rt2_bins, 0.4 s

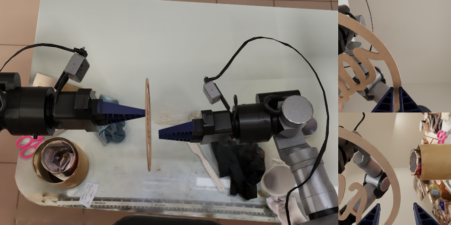R 343 4 178, -10 99 1, 0 1 -100, 40. L 337 42 352, 10 -99 0, 0 0 100, 9. Camera 134 -23 1035, 29 2 -96, 6 -100 0

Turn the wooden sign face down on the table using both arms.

0 126 142 128 128 127 128 255 128 128 128 128 128 128 255
